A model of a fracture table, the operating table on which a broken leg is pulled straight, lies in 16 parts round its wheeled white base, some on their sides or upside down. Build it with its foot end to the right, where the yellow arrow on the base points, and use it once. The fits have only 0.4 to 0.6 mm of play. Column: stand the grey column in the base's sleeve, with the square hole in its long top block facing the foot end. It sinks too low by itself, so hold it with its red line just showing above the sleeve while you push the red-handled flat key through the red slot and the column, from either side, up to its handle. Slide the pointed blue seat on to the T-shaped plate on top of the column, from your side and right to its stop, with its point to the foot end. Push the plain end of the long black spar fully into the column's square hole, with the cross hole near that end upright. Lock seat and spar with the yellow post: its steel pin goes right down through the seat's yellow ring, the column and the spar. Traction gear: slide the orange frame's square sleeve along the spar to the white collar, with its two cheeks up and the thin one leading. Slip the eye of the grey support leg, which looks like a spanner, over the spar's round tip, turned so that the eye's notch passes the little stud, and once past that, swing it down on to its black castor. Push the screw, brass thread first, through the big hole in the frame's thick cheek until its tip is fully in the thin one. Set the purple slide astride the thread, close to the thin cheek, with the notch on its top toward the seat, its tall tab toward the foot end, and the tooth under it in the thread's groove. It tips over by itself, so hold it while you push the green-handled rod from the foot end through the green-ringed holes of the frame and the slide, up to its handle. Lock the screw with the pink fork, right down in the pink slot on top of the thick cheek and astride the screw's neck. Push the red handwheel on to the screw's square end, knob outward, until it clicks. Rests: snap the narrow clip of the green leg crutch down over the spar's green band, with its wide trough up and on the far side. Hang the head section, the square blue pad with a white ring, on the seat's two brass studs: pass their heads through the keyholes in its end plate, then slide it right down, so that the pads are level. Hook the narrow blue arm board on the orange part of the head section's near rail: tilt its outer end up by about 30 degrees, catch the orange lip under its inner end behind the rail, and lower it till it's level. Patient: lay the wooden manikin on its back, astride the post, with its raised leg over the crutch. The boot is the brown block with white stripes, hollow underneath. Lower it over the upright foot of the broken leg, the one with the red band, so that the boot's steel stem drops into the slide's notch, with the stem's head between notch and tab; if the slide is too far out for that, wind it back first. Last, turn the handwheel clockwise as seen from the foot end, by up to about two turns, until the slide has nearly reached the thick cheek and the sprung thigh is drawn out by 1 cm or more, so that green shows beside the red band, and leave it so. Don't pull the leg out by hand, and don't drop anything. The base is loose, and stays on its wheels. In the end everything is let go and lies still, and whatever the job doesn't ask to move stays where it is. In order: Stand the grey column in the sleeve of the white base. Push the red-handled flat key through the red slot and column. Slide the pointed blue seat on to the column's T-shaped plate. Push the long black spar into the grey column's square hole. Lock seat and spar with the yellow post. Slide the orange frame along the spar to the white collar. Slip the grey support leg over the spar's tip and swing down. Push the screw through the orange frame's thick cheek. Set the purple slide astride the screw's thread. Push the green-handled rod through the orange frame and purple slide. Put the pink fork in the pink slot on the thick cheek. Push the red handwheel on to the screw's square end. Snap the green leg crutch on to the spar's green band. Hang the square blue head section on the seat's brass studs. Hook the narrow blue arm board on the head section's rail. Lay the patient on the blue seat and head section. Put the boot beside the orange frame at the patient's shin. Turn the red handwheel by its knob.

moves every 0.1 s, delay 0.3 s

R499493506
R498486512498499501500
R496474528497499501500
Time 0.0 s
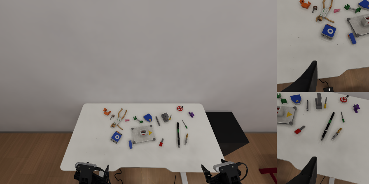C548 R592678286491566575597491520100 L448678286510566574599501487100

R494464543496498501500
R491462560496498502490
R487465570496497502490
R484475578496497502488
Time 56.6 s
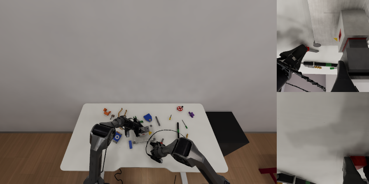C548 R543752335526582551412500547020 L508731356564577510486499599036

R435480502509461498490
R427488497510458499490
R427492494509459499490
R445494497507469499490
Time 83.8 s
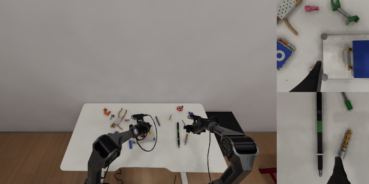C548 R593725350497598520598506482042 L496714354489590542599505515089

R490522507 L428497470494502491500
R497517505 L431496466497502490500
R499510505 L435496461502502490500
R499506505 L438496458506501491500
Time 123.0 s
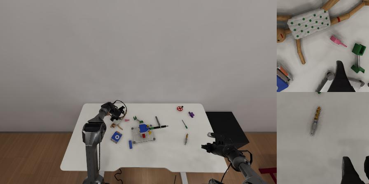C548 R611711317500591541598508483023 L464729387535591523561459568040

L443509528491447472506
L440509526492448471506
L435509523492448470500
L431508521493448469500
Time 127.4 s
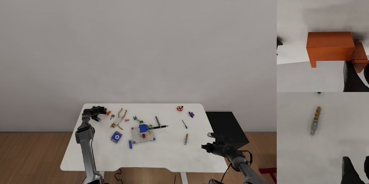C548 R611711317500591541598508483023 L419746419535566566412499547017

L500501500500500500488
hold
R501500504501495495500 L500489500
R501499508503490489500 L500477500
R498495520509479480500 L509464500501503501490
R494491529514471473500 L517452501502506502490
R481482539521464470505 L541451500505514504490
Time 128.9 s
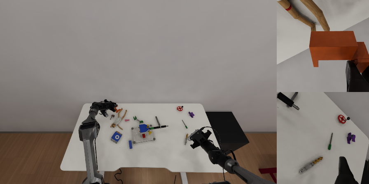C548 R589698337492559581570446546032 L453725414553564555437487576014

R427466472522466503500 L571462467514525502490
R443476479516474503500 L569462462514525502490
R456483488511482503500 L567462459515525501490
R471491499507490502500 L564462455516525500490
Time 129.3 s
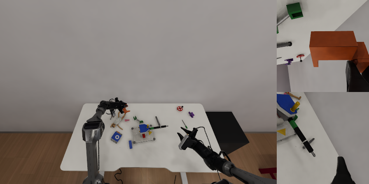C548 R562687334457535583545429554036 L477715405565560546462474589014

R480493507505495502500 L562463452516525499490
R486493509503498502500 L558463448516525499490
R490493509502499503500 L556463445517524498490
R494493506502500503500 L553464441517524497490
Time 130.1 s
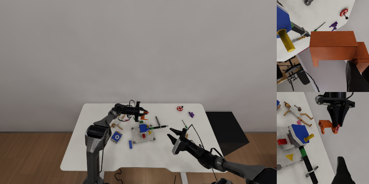C548 R547684332439526575534423554036 L517696372584550520513446583014

R497492503502500502500 L529471442515519494490
R497494502 L520476455512515494490
R498496501 L515480465510511495490
R499497500 L509484476507508496490
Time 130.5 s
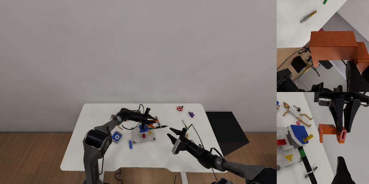C548 R547684332439526575534423554036 L531688351589545505531432567014

L506487482506505497490
L504489488504504497490
L503490491503503497490
L502491495502502497490
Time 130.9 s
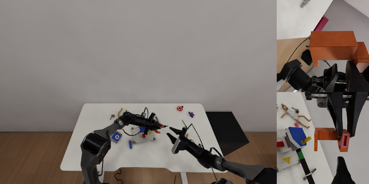C548 R546683333439524575535423553036 L535683339591542497536425556014

L501491497502501498490
L500491498
L500492498
L500493499
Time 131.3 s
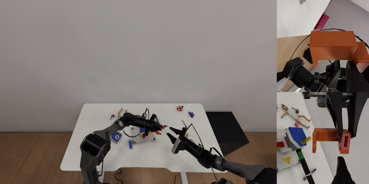C548 R546683333439524575535423553036 L536683337591541496537424553014

L500493499
L500494499
L500495499
L500497499
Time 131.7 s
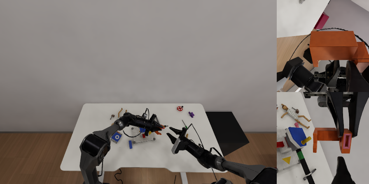C548 R546683333439524575535423553036 L536682337591541496537423552014

hold
hold
hold
hold
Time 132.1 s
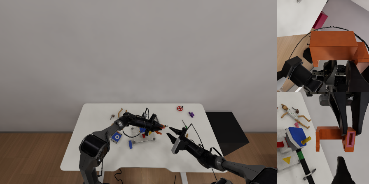C548 R546683333439524575535423553036 L536681337592540496536422552014

R494501507
R488503513500501501500
R484505518
R484508519
R487508516
R490508513
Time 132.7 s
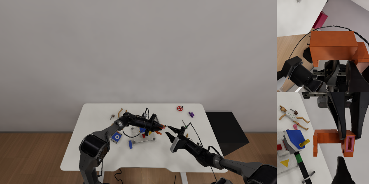C548 R544682335439523576536423552036 L536681337592540496536422552014

R494507508
R496507505500500500500
R498506503500500500492
R498505502500500500492
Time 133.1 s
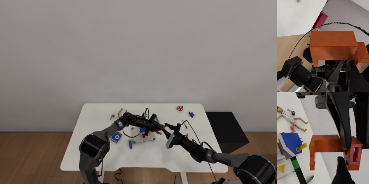C548 R540683340439522576536423552036 L536681337592540496536422552014

R499505501499500499490
R499505501499500499494
R500505500498500499492
R500505500498500499494
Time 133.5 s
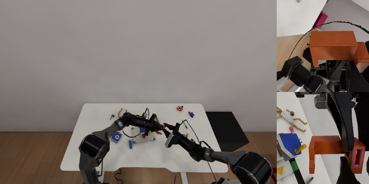C548 R539683341439521576537422551028 L536681337592540496536422552014

R500505501498500499479
R500504501499500499481
R500502501499500500487
R500502500499500500487
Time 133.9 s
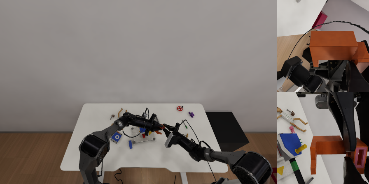C548 R539684341439522576536422551016 L536680337592539496536422552014

R500502500499500500487
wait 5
L500501500500500500518
L500501500500500500518
L500500500500500500514
R500497500
R500496500
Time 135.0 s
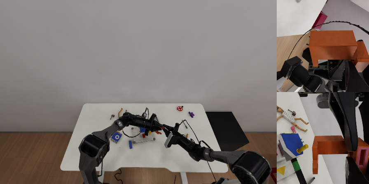C548 R538685341439523576536423553014 L536680337592539496536422552022

R500496500
R500496500
R500496500
R500496500
R500497500
R500497500
R500498500
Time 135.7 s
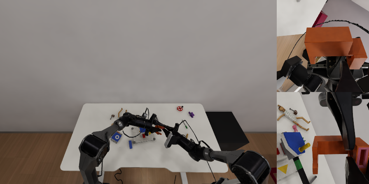C548 R538686341439524576536424553014 L536680336592539496536422552030

hold
hold
hold
hold
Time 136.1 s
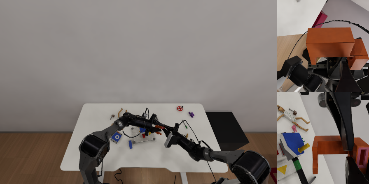C548 R538685341439523576536423553014 L536680336592539496536422552030

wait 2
L490496500
L480492500
R504500510496503501490 L472490500
R507499520492507501490 L469490500501500502500
R515500535483514503490 L460503503505498507500
R522503545477519504490 L451515506509496513500
R532521550467525504490 L437528507514495519500
R538537550460528503490 L427537509518493524500
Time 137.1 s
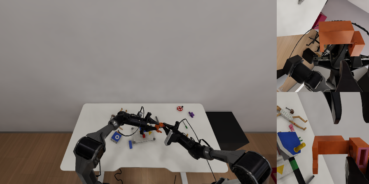C548 R539684345442525577539425554014 L528677338592540498536422551030

R544553540454531503490 L420540508519493528500
R547560531451533503490 L418539505519494529500
R549559517451535504490 L416537499518496531500
R550555508452536504490 L415535495517497531500
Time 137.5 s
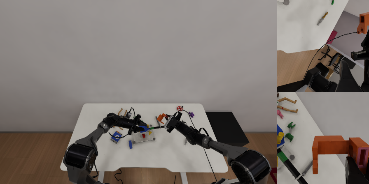C548 R549688362461548579557445561014 L507685339582556509548423543030

R549554498452537503490 L415533489516498532500
R547555492452536502490 L415531485515500533500
R539556485456533501490 L416528479513501534500
R532556481459529500490 L416525475512503536500
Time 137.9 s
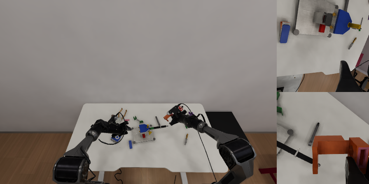C548 R565704370485582556582479553014 L480697338560576525569435532030

R518546481468522499490 L423521472509504534500
R507535481475516499490 L429518470508505533500
R496520485485509499490 L444513475506505527500
R490510488491505500490 L456510479504504523500
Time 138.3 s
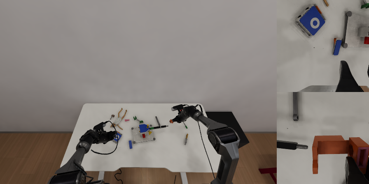C548 R577720368497598518596498527014 L454705331532588535588459523030

R489505491494502500490 L470505486503503516500
R489504492496501500490 L477503491502502512500
R492505492496501500490 L484501495502502509500
R495505492496501500490 L488501497502501507500
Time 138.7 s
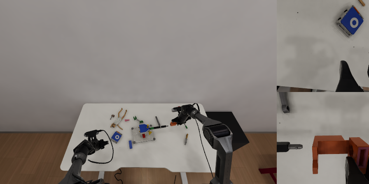C548 R578725365499600505599500516014 L437710322509592539597483516030

R497505492495501500490 L492500499502501505500
R498505492496501499490 L494499501502500503500
R498505492496501499490 L495499502502500503500
R498506492496500499490 L495499503
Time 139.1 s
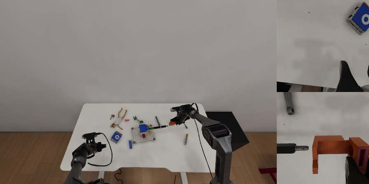C548 R576725365499600505599501516014 L433711319503592539599490514030

R499505493496500500490 L496499503
R500504495 L496499503
R500501498 L497499502
L498499501
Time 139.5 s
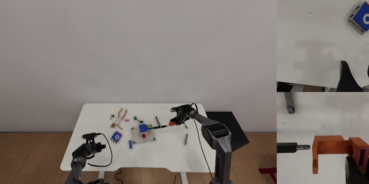C548 R575726364499600504599501515014 L432711319502592540599492514030

hold
hold
hold
R498500500
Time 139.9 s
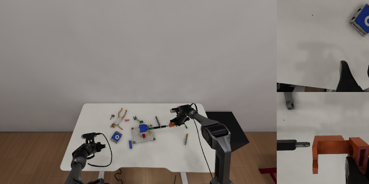C548 R575726363499600501599501515014 L432711319501591541599493513030

R497501499
R496501499
R495500499
R494500499
R493500498
R489500498
R485500497499500500490
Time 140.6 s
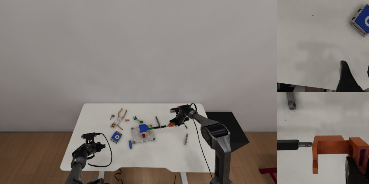C548 R574726363499600502599501516014 L431711319501591541599493514030

R485500497
R487500497
R490500498
R492500499
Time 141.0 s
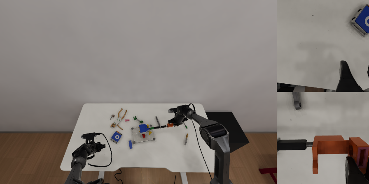C548 R570726363498600501599501516014 L431711319501591541599493514030

R495500499
R497500499
R499500500
hold
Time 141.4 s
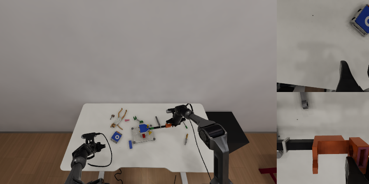C548 R567726362498600501599501516014 L431711319501591541599493514030

hold
R494499499500500500507
R488499498
R484499498
R482499497
R483499497
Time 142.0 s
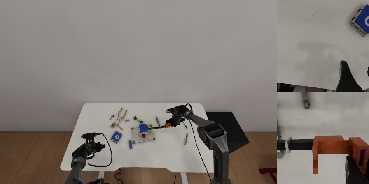C548 R566726362498600500599502515014 L431711319501591541599493514030

R484499498
R488499499
R491499499
R496499500
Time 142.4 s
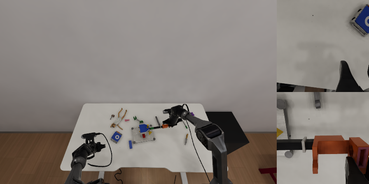C548 R560726361498600500599502515014 L431711319501591541599493514030

hold
hold
hold
hold
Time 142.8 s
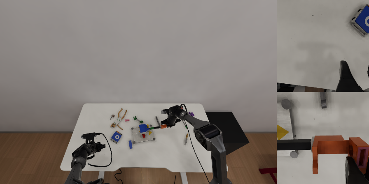C548 R558726360498600500599502515014 L431711319501591541599493514030

hold
hold
hold
R499500500501500500490
R500500500
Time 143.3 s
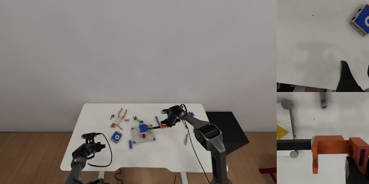C548 R558726360499600500599501515014 L431711319501591541599493514030

R500500500500500500517
R501500499500500500517
R501500499500500500512
hold
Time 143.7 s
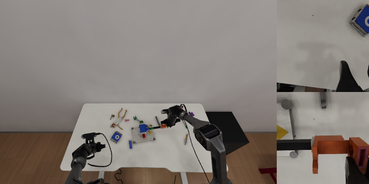C548 R557726360499600500599501515015 L431711319501591541599493514030

R502500500
R502500500
R502500500
R502500500
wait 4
R500490500
R500481499
R500475499
R499473500
